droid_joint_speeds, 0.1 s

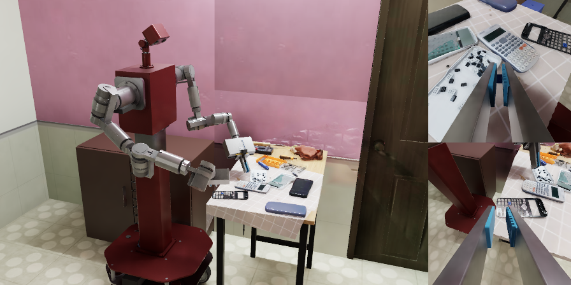R joints 158 -67 20 25 -59 93 -113, 423 -238 99, -21 76 -61, 95 30 4, 16. L joints -102 -94 136 -99 -7 62 -1, 487 55 52, 49 -55 -68, -73 -68 2, 7. Camera 956 -1674 842, -32 88 -34, 94 35 0

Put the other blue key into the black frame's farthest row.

[0.00, 0.00, 0.00, 0.00, 0.00, 0.00, 0.00, 0.82, -0.30, -0.51, 0.42, 0.93, -0.49, -0.38, 0.67, 1.00]
